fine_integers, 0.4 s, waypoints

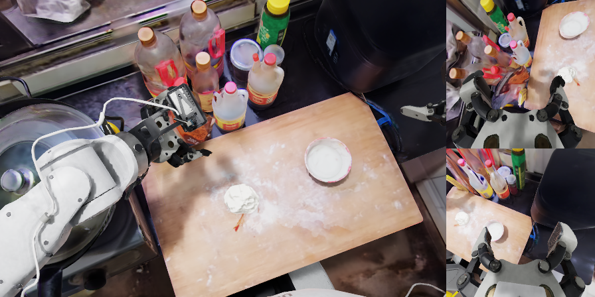R 354 -444 266, 75 32 -58, 38 -93 -2, 120. L 452 2 269, 32 -72 -61, -94 -18 -28, 120. Camera 243 18 860, 22 -9 -97, -37 -93 0
35358,-44356,26639,-25826,-4944,-13302,12020,45239,230,26937,18548,-17531,11530,12020

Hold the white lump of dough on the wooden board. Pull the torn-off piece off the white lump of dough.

35358,-44356,26639,-25826,-4944,-13302,12020,33880,-1227,18586,15576,-19727,7832,12020
